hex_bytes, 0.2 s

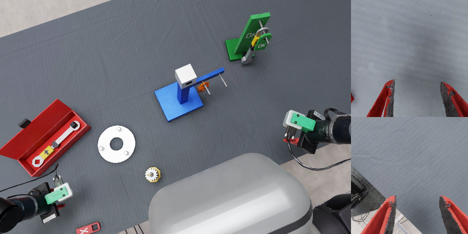R 332 714 116, -34 93 15, 40 0 92, 40. L -377 842 -80, 15 99 7, 46 -1 -89, 44. Camera 919, 0 97 22, 100 0 0

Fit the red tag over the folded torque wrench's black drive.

8008008008008008009927FDA618267E38998DF8A8
